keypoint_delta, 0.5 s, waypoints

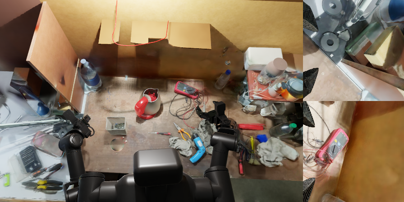R 333 1281 462, -25 57 78, 95 1 30, 95. L -444 1381 363, -35 85 39, 71 -3 70, 73. Camera 1462, 1 94 35, 100 -1 0

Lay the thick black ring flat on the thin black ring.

L478521506497506496497502483
